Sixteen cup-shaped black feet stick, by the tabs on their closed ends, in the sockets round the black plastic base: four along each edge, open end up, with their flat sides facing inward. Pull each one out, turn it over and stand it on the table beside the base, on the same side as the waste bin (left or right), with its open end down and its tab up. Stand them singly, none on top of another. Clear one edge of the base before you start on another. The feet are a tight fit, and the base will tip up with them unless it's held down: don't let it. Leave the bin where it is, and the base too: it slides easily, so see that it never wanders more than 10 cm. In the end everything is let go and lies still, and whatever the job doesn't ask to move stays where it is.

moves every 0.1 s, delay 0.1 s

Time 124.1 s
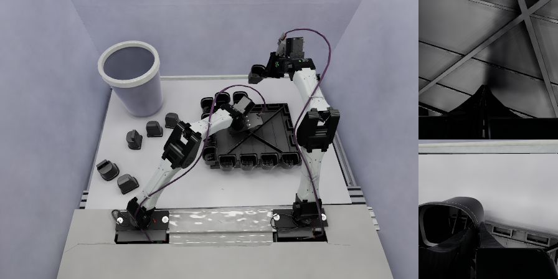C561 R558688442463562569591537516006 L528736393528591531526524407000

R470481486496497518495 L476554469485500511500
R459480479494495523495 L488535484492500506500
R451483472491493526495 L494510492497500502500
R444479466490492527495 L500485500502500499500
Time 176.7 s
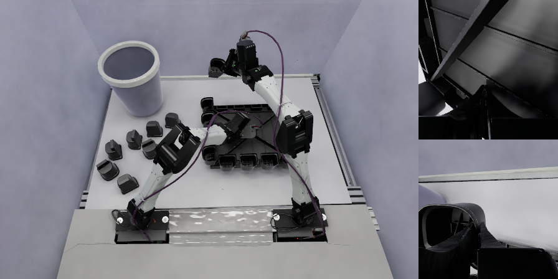C561 R513679442461542582587546518007 L518736397517575565513563424000

R500502500 L425632394445500527500
R500502500 L441613416455501522500
R500502500 L457593438465501517500
R500502500 L471569457475501511500
R500503500499500499494 L485545476485501506500
R498498498498498501494 L492520488492500503500
R496493497498497503494 L501489502501500498500
R494480491498493511494 L500475496500498496500
R492471485497489519494 L499461491500497494500
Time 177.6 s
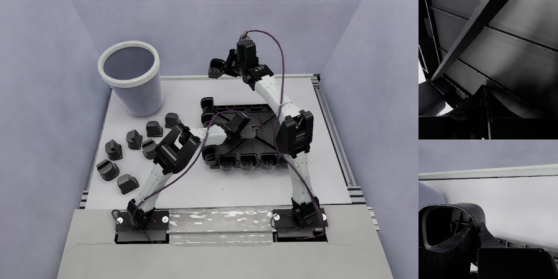C561 R512678441459543581586547519006 L518736397516574565513563424000

R494467473494486525494 L500435483500494483500
R499462465492485529494 L502409478502491473500
R498459460491483531494 L501392475504488462540
R493459457490481532494 L502387474505487456540
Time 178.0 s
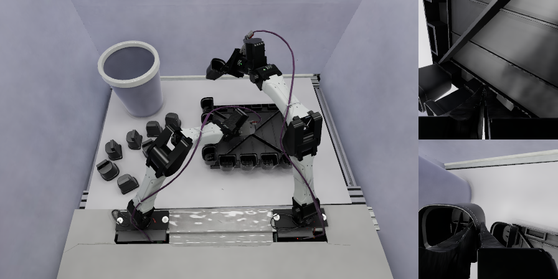C561 R512671432443540572573565522006 L516723393520573566525561425004

R486465454489479532494 L497397470505488451540
R482473451486478530494 L494406469505490449538
R479478450484477528494 L488415467506492446534
R479479450484476527494 L485414468508494444520
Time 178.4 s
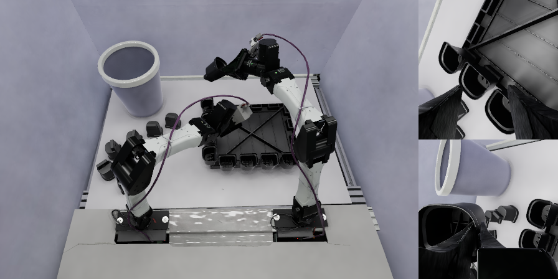C561 R510662418423529556548585522006 L512694383537556574557549434065

R477481450483476525494 L477414469510498442500
R475484448483475523494 L471413470512501441500
R471487448483475520494 L464418467515507441500
R468491447483474518494 L459423464517513443500
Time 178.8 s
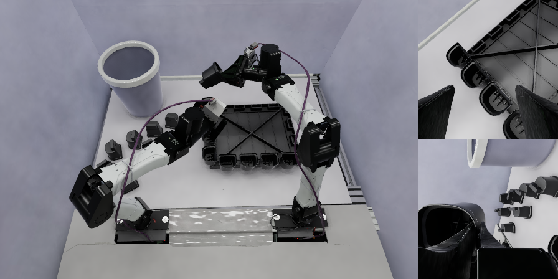C561 R505657405408518536523596512006 L500676372552528581579520442075

R461495445483474516494 L454431463521518448500
R459499445483474514494 L451436462525522454500
R458505449484476511494 L456448470525521465500
R458510454484478509494 L462460476525521474500
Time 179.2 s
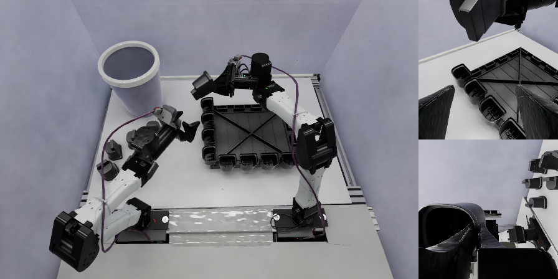C561 R493656389401508511507600498006 L479663366558488581580491441076

R461518464487483506494 L480471487520518484500
R463528473488487503494 L492479494516515490500
R472534486490492500494 L506483495511513495500
R480535495491496498494 L510485494508511498500
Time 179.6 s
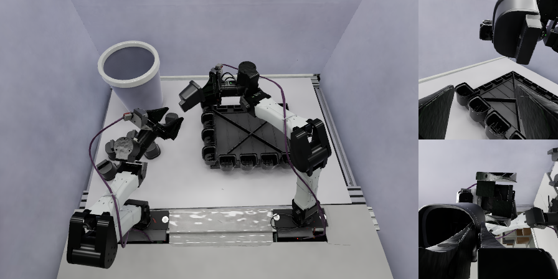C561 R482654375400500493500600491006 L469660367560468574573484434076

R489531502493499497494 L509482493508507499500
R493527505494500498494 L508483496507505499500
R494526506495500498494 L510483502506503500500
R494526506495499498494 L512480505506503500500
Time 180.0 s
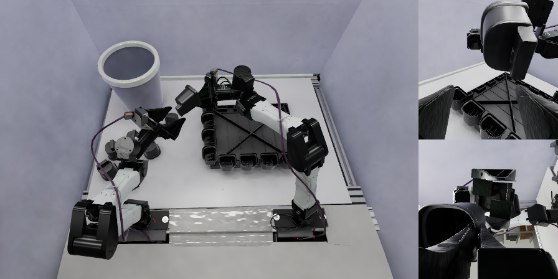C561 R480655373400499491501599488006 L471660367563466569569485429076

R494526506495499497494 L515476508506502500500
R494526506495499497494 L514474510507501499500
R494524506495500497494 L511477510506499499500
R496517503497500498494 L508481510505499500500
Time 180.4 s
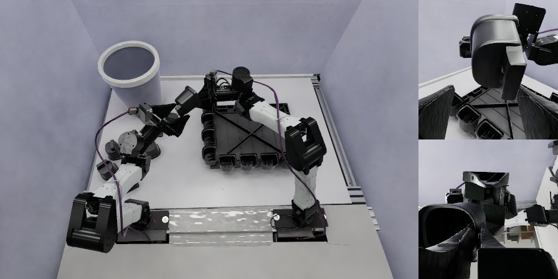C561 R479659375400500491502599486006 L475657369565465567566484427076

R498506500 L505482506505498500500
R499498498 L503483504505498500500
R500496499 L502486503505499500500
R500496499 L501487502505499500500
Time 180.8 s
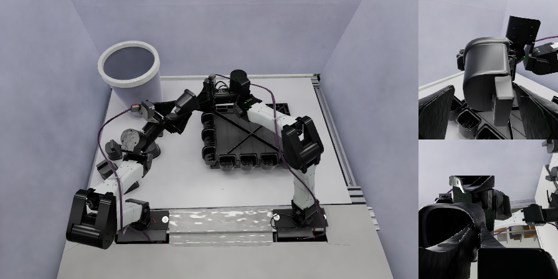C561 R479663375400502490503599483006 L476656371565464567567485427076

R500497499 L501487502505499501500
R501497500 L501486501505499500500
R501497500 L501486500505499500500
R500497500 L501491500503500500500
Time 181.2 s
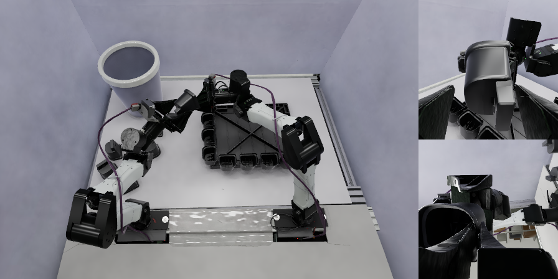C561 R479663375400502490503599484006 L476654371565463567567486427076

R500497500 L500496499
R500497500 L500498499
R500497500
R500497500
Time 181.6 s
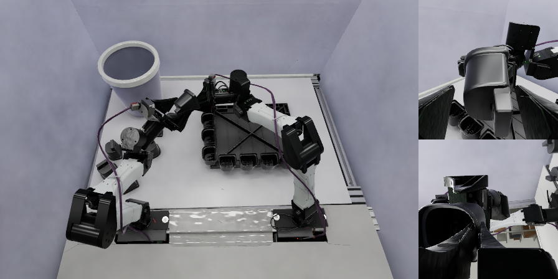C561 R479663375400502490503599484006 L477653371564462566568488427076

R500497500
R501498500
R500497500
R500498500
R500498500
R500498500
R500498500
R500498500
R500498500
R500498500
R500498500
R500498500
R500498500
R500498500 L500499500500500500460
R500498500 L501499500500500500460
R500498500 L500499500500500500460
R501498499 L499500500500500500460
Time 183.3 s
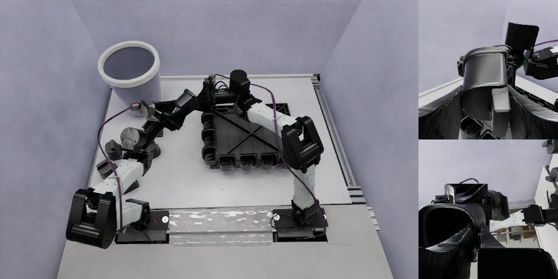C561 R478663375400502491503599484006 L477653371565462566567488427048

R501498499 L499500500500500500460
R501498499 L500500500500500500460
R501498500500500500524
R501498500500500500524
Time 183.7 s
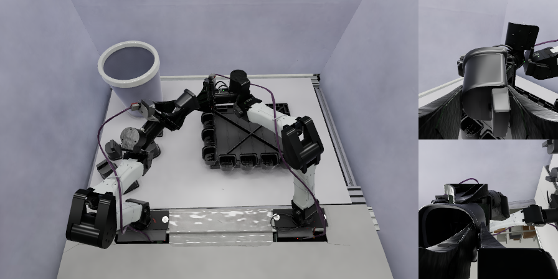C561 R478663375400502491503599484007 L477653371565462566567488427048

R501498500500500500521 L499501498
R501499499 L498501497499501500490
R503500500 L493504489497503500490
R505499501499499500500 L487509482494504501490
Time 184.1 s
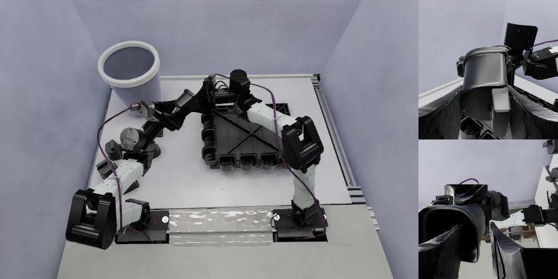C561 R478662375400501491503599484029 L477652370565461565567489426048

R512500509498501499500 L473499475491503501490
R519501516497503497500 L466493470488504501490
R531508516492511494500 L460490474483500502490
R544515516488518490500 L458491481478497503490
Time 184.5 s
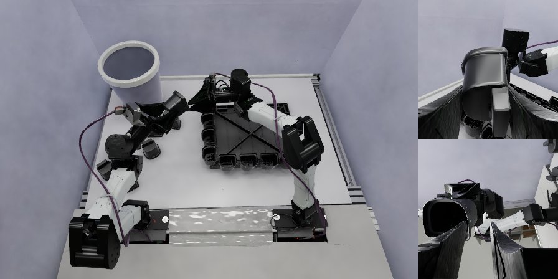C561 R480662376400502491503599484029 L467645362565461565568491427048

R553524505484522487500 L463503490471495504490
R554532498482525485500 L467517495466493504490
R553542494480526483540 L472535499461492503490
R553550493478526481540 L473545500460491503490
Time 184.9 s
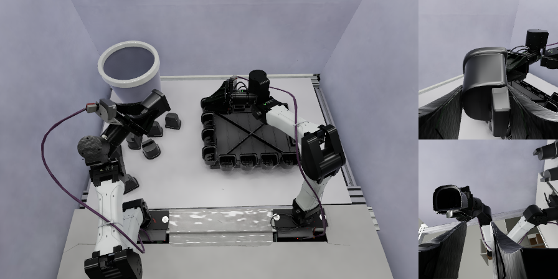C561 R495662376401510509508596475035 L454636355560473576576487436048

R555555493477526480540 L471553501459489504490
R557557491476526479519 L469558499460487505490
R558559489475526478513 L466564498458485506490
R557559486475525478500 L462570497456483507490
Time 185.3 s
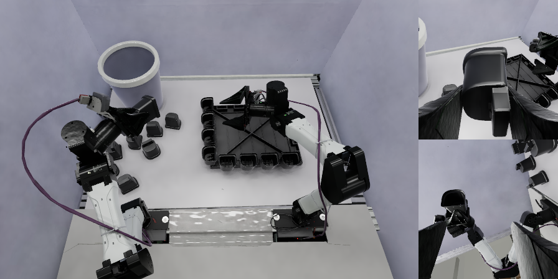C561 R511668372409527530514590459084 L445642355550500587584475452048

R557560484475524477500 L457578498454480508490
R558562482474524477500 L453583497452478510490
R559562480473523476500 L452589495452479511490
R560563478472523476500 L452589494453479512490
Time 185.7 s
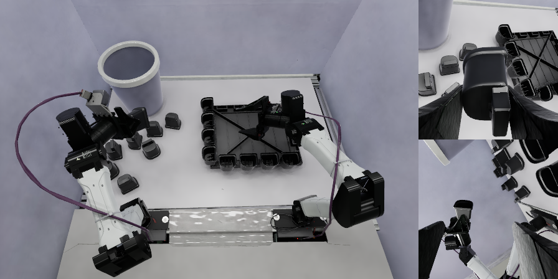C561 R527676368424547545517581444085 L433659356532537588592467480048

R561562476471522475500 L454589493456481513490
R561563474471522475500 L456587494458481513490
R561562472470521475500 L460587494460483513490
R561558470470520475500 L462592495460483511490
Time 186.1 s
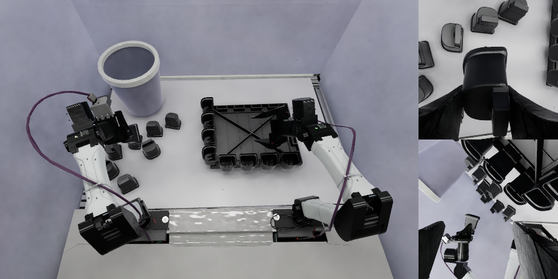C561 R543684364446568549518567428085 L420683357511572569596475511048

R562555469470519474500 L467597493461484509490
R562551469470518474500 L470597494464484509490
R562546470470517474500 L480583494473488507490
R561542471470517474500 L488571494480492505490
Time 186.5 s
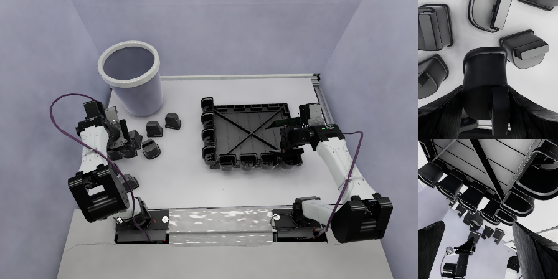C561 R560695358471586541517547413085 L411709357498593538595490530048

R560542471468516474500 L495549492488495503490
R558542470467515475500 L499534490492497502490
R550537472469513478500 L501522490494498501490
R543532474471511481500 L503517489494498500490
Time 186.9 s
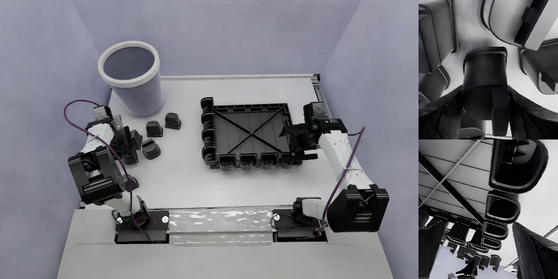C561 R575703354496597525511525404085 L409722357494596528594495535048

R530525478477508486500 L504515488494499499490
R522520481481506489500 L505515487493499499490
R515516483485505493500 L505515486493499499490
R511513485487505495500 L505515485493499499490
